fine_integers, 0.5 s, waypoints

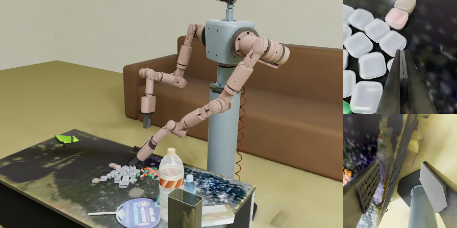R 420 -207 152, 15 20 -97, -58 -78 -24, 50. L 574 24 32, 59 -30 -75, -45 -89 -1, 0. Camera 939 1679 943, -32 -88 -34, -94 34 0
41989,-20722,15205,-27574,9140,-1123,5008,57415,2413,3248,27184,-6571,10344,0

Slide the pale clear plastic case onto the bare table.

41979,-20723,15202,-27576,9141,-1121,5007,47222,-5132,3138,23486,-12554,9059,0
